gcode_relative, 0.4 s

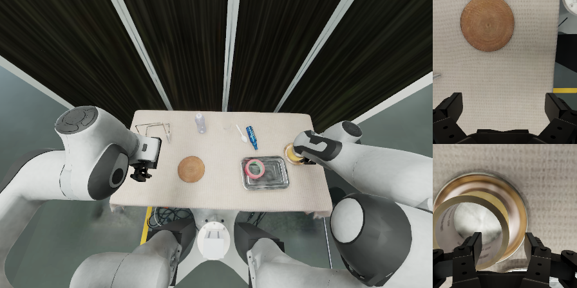R 485 -447 77, 1 0 -100, -100 -4 -1, 46. L 333 260 306, 1 0 -100, -100 -1 -1, 85. Camera 205 2 864, 38 3 -93, 7 -100 0

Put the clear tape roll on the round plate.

T1 G91 G1 X-41.0 Y54.5 Z61.7 A0.0 B0.0 C0.0 S45.7
